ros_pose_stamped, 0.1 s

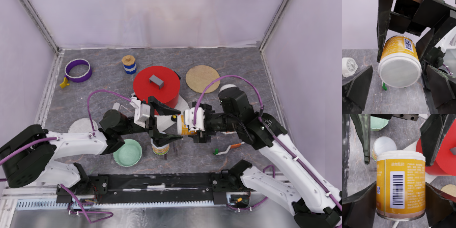R 150 -114 254, 20 81 -55, 94 -1 33, 66. L 148 -65 270, 0 -97 26, -100 0 0, 87. Camera -150 -31 903, 47 -2 -88, -2 -100 1
right_pose: {position: {x: 0.1497, y: -0.1136, z: 0.2542}, orientation: {x: -0.569, y: -0.672, z: -0.426, w: 0.210}}
right_gripper: {position: 0.0660}
left_pose: {position: {x: 0.1476, y: -0.0654, z: 0.2701}, orientation: {x: 0.430, y: -0.429, z: 0.563, w: 0.560}}
left_gripper: {position: 0.0872}

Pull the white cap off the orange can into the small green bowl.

right_gripper: {position: 0.0249}
left_pose: {position: {x: 0.1486, y: -0.0656, z: 0.2683}, orientation: {x: 0.435, y: -0.427, z: 0.564, w: 0.557}}
